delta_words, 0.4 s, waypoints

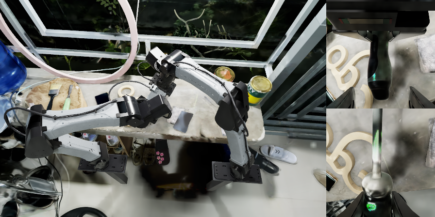R -20 676 477, -26 96 13, 86 28 -43, 27. L -49 643 394, 11 69 72, 87 28 -40, 53. Camera 845, 0 86 51, 100 0 0

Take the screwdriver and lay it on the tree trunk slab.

R right 1 up 2 tipaway 0 close 13 L down 30 away 23 tipnear 1 cw 1 tipleft 3 open 1
